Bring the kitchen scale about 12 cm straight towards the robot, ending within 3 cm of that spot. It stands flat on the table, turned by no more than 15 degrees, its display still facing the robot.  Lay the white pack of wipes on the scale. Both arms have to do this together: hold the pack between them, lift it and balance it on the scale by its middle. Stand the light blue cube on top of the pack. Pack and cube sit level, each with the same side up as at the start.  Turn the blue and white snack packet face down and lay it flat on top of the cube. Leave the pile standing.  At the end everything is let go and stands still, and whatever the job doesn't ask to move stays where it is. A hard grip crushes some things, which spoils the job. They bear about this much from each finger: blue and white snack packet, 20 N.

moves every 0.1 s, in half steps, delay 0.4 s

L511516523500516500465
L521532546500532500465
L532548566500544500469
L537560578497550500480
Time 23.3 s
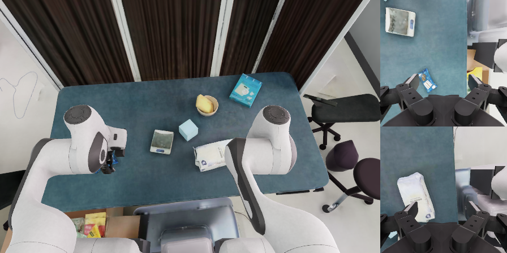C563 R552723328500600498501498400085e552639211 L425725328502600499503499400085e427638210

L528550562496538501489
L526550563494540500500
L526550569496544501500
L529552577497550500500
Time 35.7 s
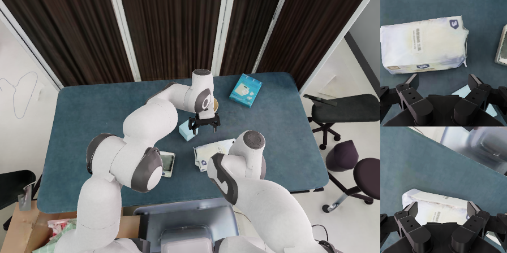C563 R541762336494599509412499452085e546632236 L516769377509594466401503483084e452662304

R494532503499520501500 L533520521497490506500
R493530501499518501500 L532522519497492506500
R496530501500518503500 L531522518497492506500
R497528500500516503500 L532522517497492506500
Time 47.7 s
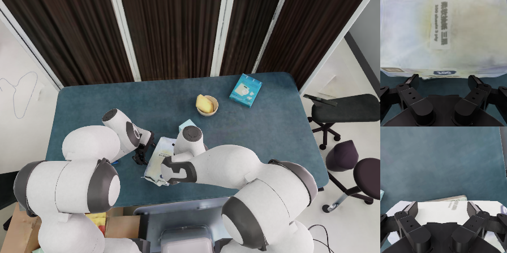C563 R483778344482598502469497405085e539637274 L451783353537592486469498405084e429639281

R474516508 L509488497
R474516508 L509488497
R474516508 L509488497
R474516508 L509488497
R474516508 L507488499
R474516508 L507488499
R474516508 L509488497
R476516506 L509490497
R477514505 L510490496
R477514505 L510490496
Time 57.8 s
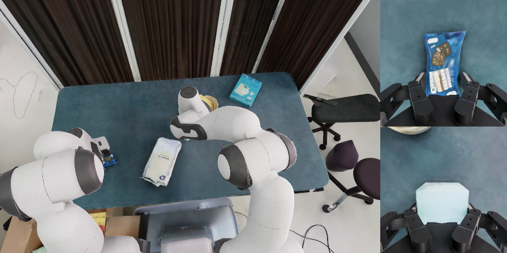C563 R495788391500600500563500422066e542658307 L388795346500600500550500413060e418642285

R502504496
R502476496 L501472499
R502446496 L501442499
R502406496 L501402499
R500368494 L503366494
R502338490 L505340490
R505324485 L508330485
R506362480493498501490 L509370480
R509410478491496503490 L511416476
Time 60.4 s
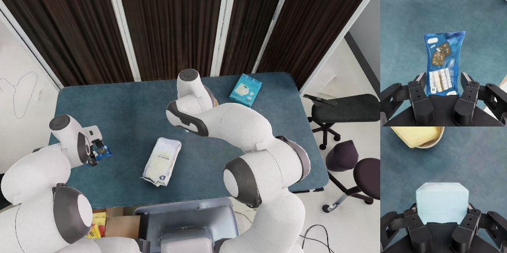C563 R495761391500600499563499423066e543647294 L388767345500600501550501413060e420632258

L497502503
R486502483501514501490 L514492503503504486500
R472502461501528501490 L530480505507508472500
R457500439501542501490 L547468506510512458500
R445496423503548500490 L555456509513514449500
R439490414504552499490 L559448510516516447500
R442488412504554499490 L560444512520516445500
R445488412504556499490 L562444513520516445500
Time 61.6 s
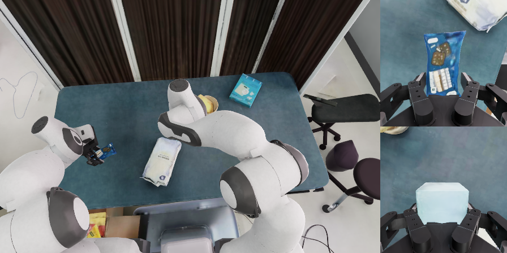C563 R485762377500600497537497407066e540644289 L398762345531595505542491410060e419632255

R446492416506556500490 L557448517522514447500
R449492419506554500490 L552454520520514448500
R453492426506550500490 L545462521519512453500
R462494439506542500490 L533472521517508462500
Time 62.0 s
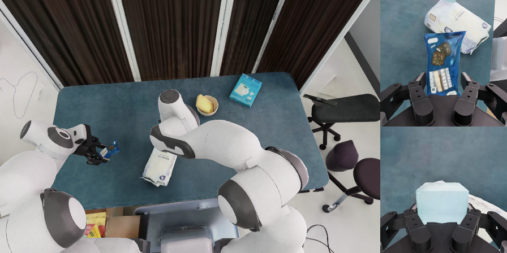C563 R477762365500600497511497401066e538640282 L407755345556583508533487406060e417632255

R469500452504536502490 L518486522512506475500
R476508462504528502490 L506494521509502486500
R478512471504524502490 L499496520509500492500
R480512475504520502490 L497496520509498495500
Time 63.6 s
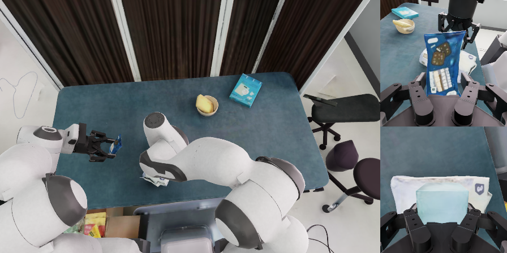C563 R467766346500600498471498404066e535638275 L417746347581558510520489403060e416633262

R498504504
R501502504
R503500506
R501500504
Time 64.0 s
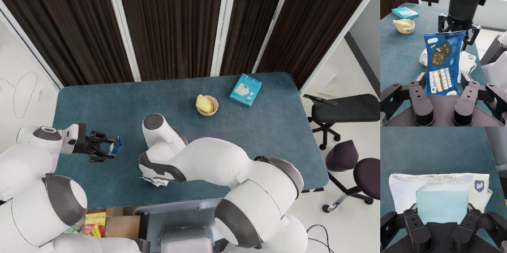C563 R465766345500600499470499405066e534638275 L417746347581558510520489403060e416633262

hold
hold
hold
hold
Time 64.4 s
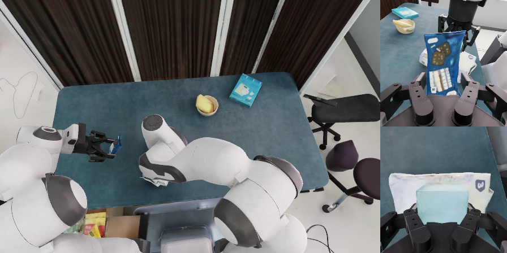C563 R465767346500600500469500405066e534638276 L417746347581558510520489403060e416633262

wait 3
R499498501500500500519
R500498500500500500519
R500500500500500500519
R500500500500500500512
hold
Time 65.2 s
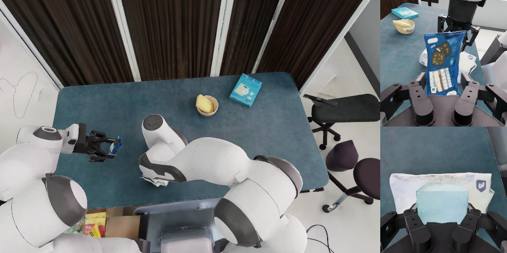C563 R465767346500600500469500405066e534638276 L417746347581558510520489403060e416633262

hold
hold
hold
hold
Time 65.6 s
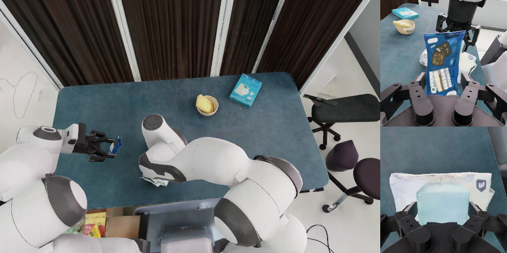C563 R465767346500600500469500405085e534638276 L417746347581558511520490403060e416633262

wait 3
R501468499
R501438499
R503434497
R506412492499500501500 L503498500
R506402486497498506500 L504496502501500499500
R506398480497496508500 L506496500
R506412480498494524500 L517490501503502492500
R511430482500490535500 L530482502505504485500
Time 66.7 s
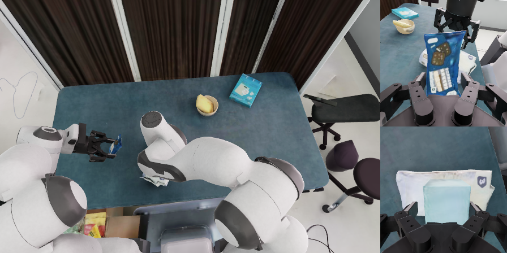C563 R464762348500600502469502405085e535637274 L417746347581558510520489403060e416633262

R518450484503488547500 L539476504508504479500
R524464488507488551500 L544474509509504478500
R529472490510490554500 L542474510511504476500
R527472488511490553500 L542476510511506476500
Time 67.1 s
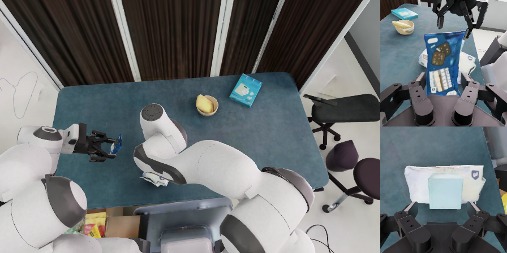C563 R462749348493600502469500405085e537635266 L418745347581557510520489403060e416633262

R524470488514490553500 L542478510512506475500
R520468489514490553500 L541482511512506475500
R516466488515490554500 L542486513511504473500
R513466488515490554500 L541490514509504475500
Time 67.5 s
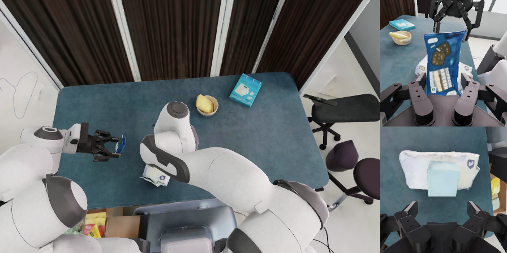C563 R462744349467594502475493403085e540633259 L424741346587549509516489402060e416633262

R510466488515490554500 L541492514509504475500
R508464485514490556500 L541494514511506476500
R506460486512490557500 L541494514511506476500
R506458486512490557500 L539496515511506476500
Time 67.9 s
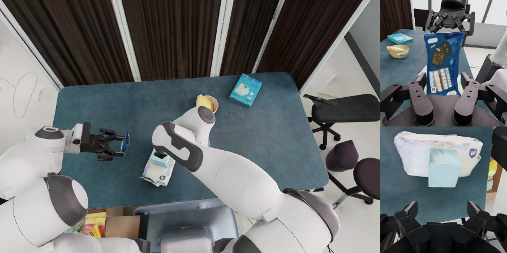C563 R463740349443582504480491402085e543632255 L430737346592538508513490401060e416633263

R506458489514490558500 L539496515512504475500
R506458489514490558500 L539498518512504475500
R506460495515492560500 L539500518511504473500
R507462499515494560500 L539500518509504475500
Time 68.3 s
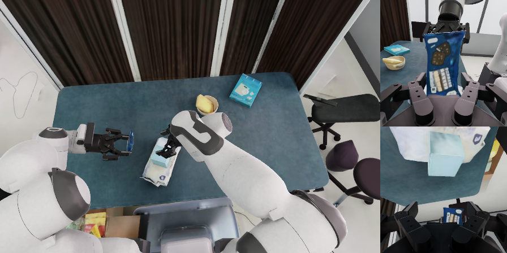C563 R464736350424564504487491401085e545631255 L437734346596528506509492401060e417634266

R507466504515494560500 L539502518509504475500
R507468507515494560500 L538502520511504476500
R505468509514496558500 L550502521511504476500
R505470511514498556500 L562502522511504479500
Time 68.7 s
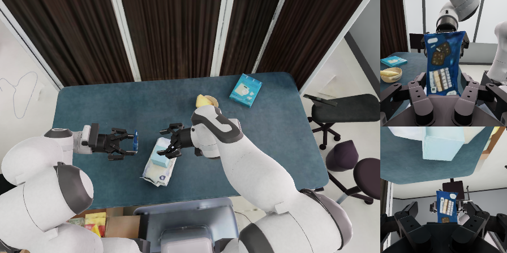C563 R464730348409541501495492400085e547632257 L443732346599517504505494400060e417635270

R505476514511502541500 L570506522509502483500
R504482516510504526500 L570508519507502490500
R502484517509506516500 L565508516506500495500
R500480514508506512500 L543510514506498497500
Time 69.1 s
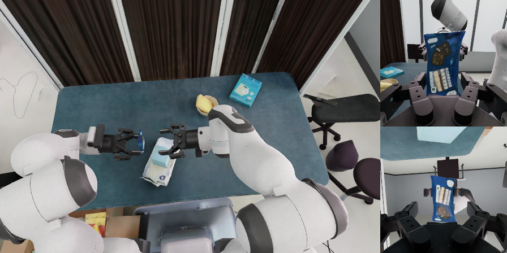C563 R465726347401516497502495400085e547633264 L450731346600506502502496400060e418637275

R501478513508506512500 L535512514504496499500
R501480513507506510500 L529514514506494500500
R503486509505504509500 L529514514506494500500
R503494506504502504500 L529514514506494500500
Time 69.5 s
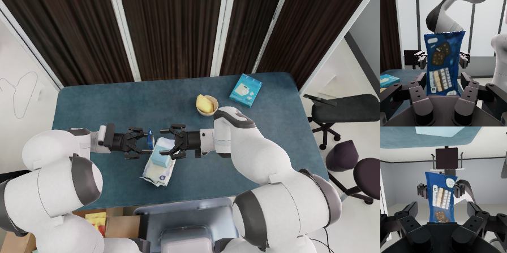C563 R465726347400506496503497400085e546634270 L459730347600500499499497400060e420638277

L529514514506494503500
L528512515506494503500
R497502497 L526512514506494503500
R497502497 L525508512507494502500
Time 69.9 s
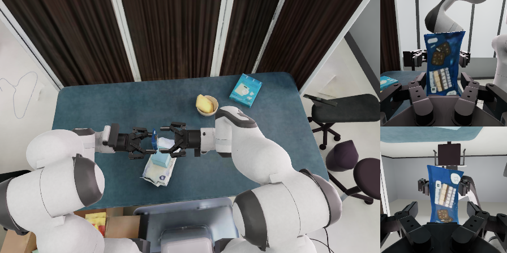C563 R465724349400502498502499400085e546634270 L463730347600499499499497400060e421638278

L519508512507494502500
L514508512506494503500
L509508513506494503500
L508508512506494503500
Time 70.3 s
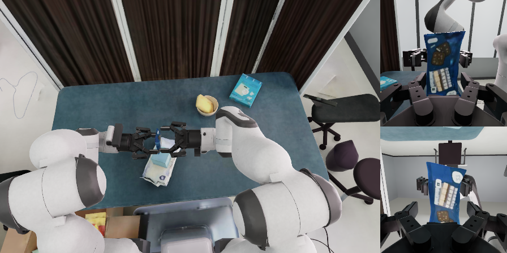C563 R465723349400501499501500400085e546635270 L466731347600499499499497400060e421638278

L508508512506494503500
L508508512504494502500
L507506510504494502500
L504504504
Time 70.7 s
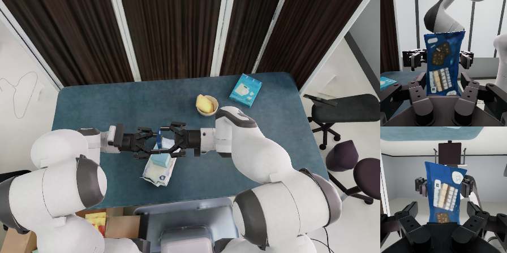C563 R465724349400501498502500400085e546635270 L467731347600499498498497400060e422638278

L500504503
hold
L496500501
L496498501
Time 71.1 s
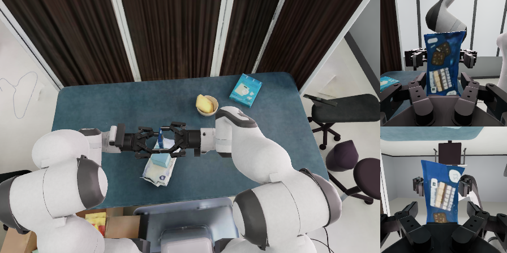C563 R465724349400501499501500400085e546635270 L469731349600500501501499400060e422638277

hold
hold
hold
hold
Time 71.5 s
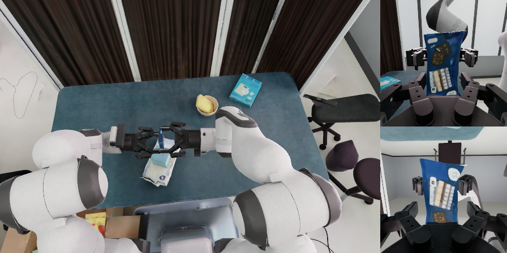C563 R465724349400501499501500400085e546635270 L468732349600500502502500400060e422638277

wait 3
R500500500500500500476
R500500500500500500476
R500500500500500500479
R500500500500500500489
hold
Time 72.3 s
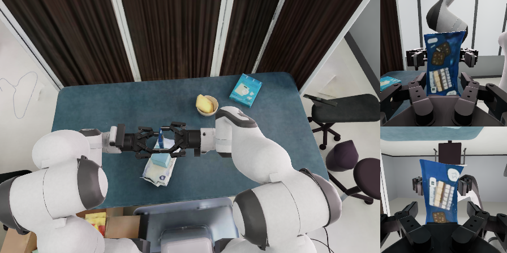C563 R465724349400501499501500400083e546635270 L468732349600500502502500400060e422637277

hold
hold
hold
hold
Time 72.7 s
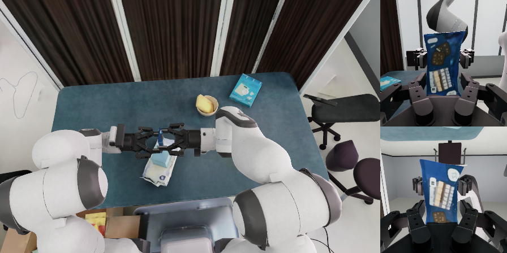C563 R465724349400501499501500400061e546635270 L468732349600500502502500400060e422637277

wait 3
L500500500500502500525
L500500500500502500525
L500500500500502500521
L500500500500502500511
hold
hold
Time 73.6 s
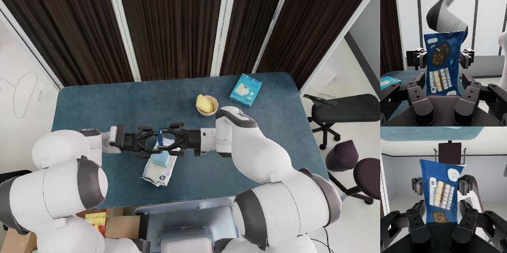C563 R465724349400501499501500400061e546635270 L468732349600500502502500400069e422637277

hold
hold
hold
hold
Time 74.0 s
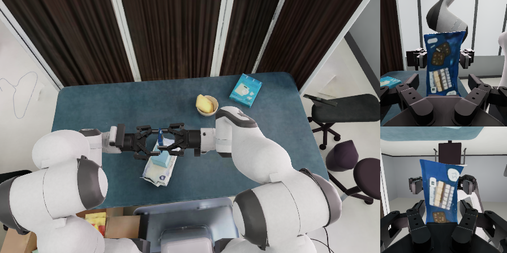C563 R465724349400501499501500400061e546635270 L468731349600500502502500400085e422637277

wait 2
L469502499
L439502499
L435502501
R499508501493508490500 L423504503500498503500
R496514501487514477500 L421506503498498507500
R496520501480522467500 L429506503498498513500
R492516497476526460500 L436504502500498514500
R492510491476528457500 L445502502499498517500
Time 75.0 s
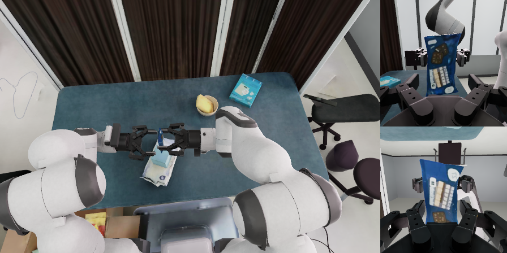C563 R465724349400501499501500400061e546634270 L463731348600501500500500400085e421638277

R493508487475528455500 L449500501501498518500
R496508487475528455500 L450500503501498521500
R500512489475530455500 L450500503502496523500
R502516490475530455500 L448500502502496523500
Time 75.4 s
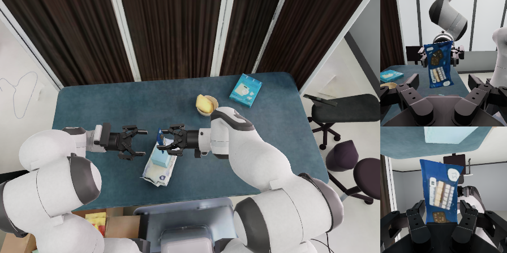C563 R465729351402517506492492401061e546633266 L453732348600507500500499400085e419638277

R505518490476528454500 L448500502502496523500
R506520492475526452500 L448500502502496523500
R506518495475526452500 L448500502502496523500
R501516501476528454500 L449500501502494523500
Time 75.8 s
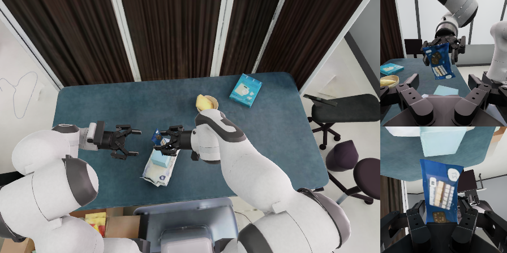C563 R463732351409539515477483404061e546632256 L446732348599515499499499400085e418637275

R500514506479530454500 L449500501502494523500
R498514507480530455500 L449500501502494523500
R497514508480530455500 L449500501502496523500
R494516511480530455500 L449500501502496523500
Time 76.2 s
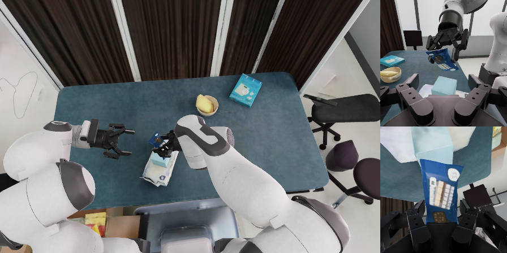C563 R463736349423561518461477411061e546631252 L439732348597525499499499400085e417636272

R495520515480530455500 L448500502502496523500
R497522520479532457500 L448500502504496521500
R496522523480532458500 L448500502504496521500
R495522521477530458500 L449500501504496521500
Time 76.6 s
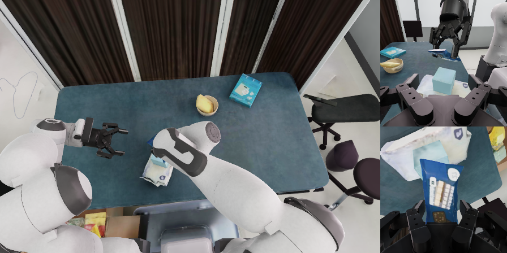C563 R463739348442579518445478419061e544631251 L432733348594534499499499400085e416635269

R494522520477530458500 L449500501502496523500
R492520521477530458500 L449500501502494523500
R491520520477530458500 L449500501504494521500
R488528519480526464500 L455498501502496517500
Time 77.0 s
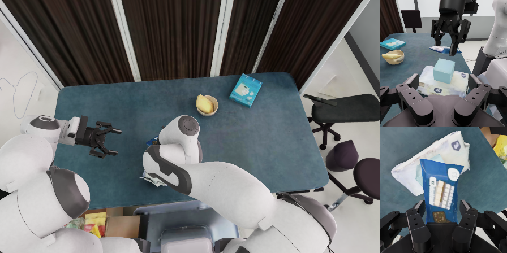C563 R463743348464592515430484430061e541632253 L425733348590543499499499400085e416634266

R487530521484520471500 L462498500502496514500
R487532521488516478500 L470500500502496511500
R489524518491512484500 L479502504504496510500
R490518515496508490500 L486502502504496507500
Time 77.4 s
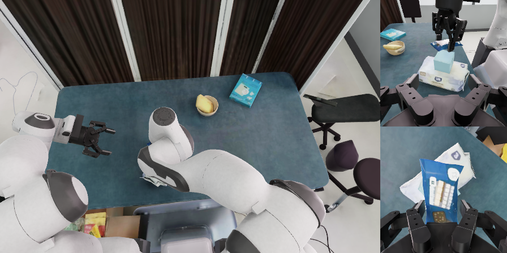C563 R463747348487599507419493441061e539633261 L419733348585552499499499400085e416634264

R490512512499504493500 L490500501503496506500
R490510510 L493500501503496503500
R491510508 L493500501
R491510508 L494498500
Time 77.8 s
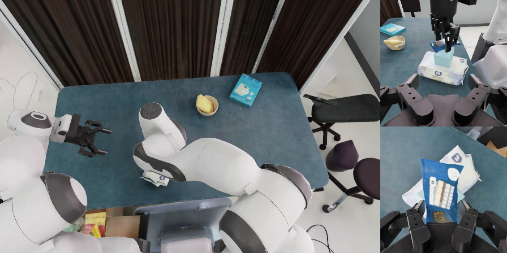C563 R463752349497600500415498448061e536636270 L415733348583556499500499400085e416634263

R490508510
R488502508
R487498509 L504502496
R487494512 L504504496
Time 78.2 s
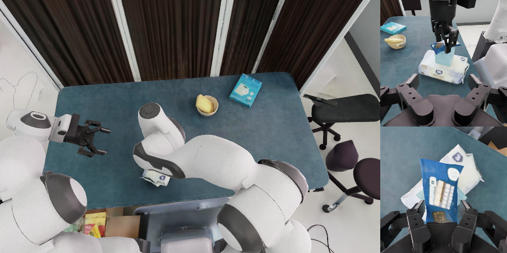C563 R463755349499600499414498448061e535637273 L414733349582557500500499400085e416634263

R487494512 L504504496
R487494512 L504502499
R488494508
R491498505
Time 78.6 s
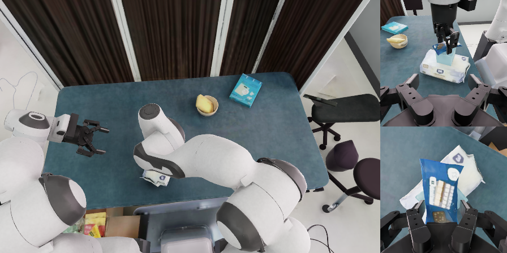C563 R463757349500600498414499448061e535637274 L414733349582557501501500400085e416633262

R496500504
hold
hold
hold
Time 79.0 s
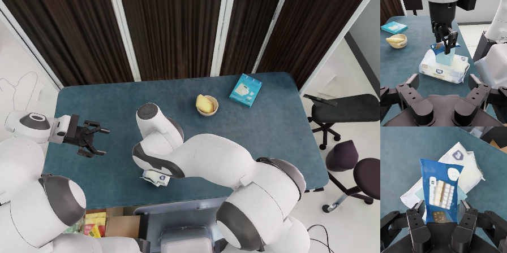C563 R462756350500600500414500449061e535637274 L414733348582557501501500400085e416633262

hold
hold
hold
R504504499
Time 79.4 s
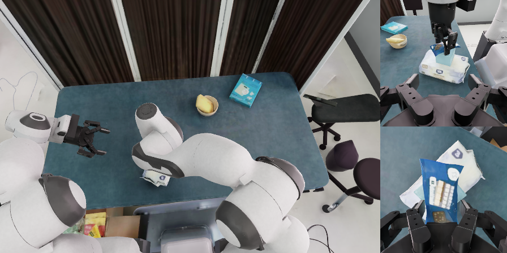C563 R461756350500600500414500449061e535638275 L414733348582557501501500400085e416633262

R506508497
R506508497
R504508499
R504506499501500501524
R504506499501500501524
R504504499501500501521
R506504497501500501512
R506504497
R506504497
R507502499
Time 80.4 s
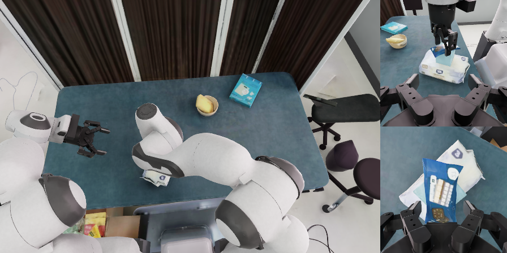C563 R461757350500600500414500449078e535638275 L414733348582557501501500400085e416633262

R506498500
R506496500
R503496500
R501496499
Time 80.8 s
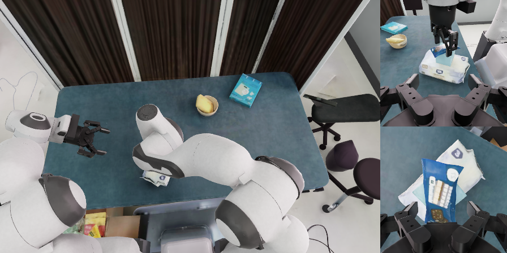C563 R461757350500600500414500449085e535638275 L414733348582557501501500400085e416633262

R501496499
R501472499
R501450499
R503416497
R503392494
R502368490
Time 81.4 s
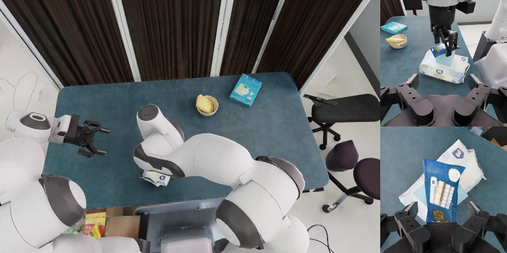C563 R462758350500600500414500449085e535638274 L414733348582557501501500400085e416633262

R499356490493498498500
R498392489492498500500
R495436489492498500500
R495476489490496501500
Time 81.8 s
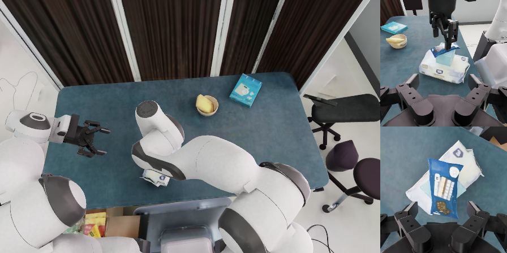C563 R462748351500600503414501450085e536636270 L414733348582557501501500400085e416633262

R495498489490496501500
R493504490489496502500
R493504490489498502500
R493502493490498501500
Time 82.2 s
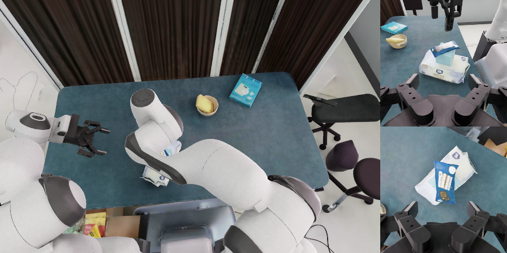C563 R463732351501600505413503450085e538633262 L414733348582557501501500400085e416633262

R493500498494498500500
R491498503
R491498503
R494498503
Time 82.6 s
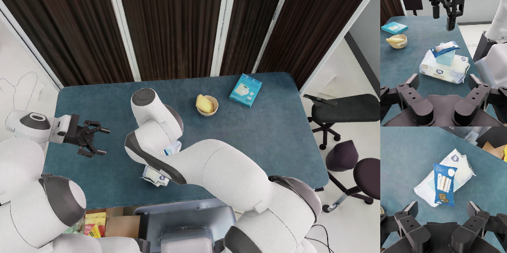C563 R463732350500600502414501450085e538633262 L414733348582557501501500400085e416633262

hold
hold
hold
hold
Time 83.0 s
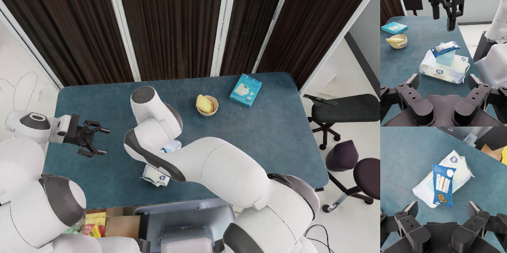C563 R462732350500600500414500449085e538634263 L414733348582557501501500400085e416633262

hold
hold
hold
hold
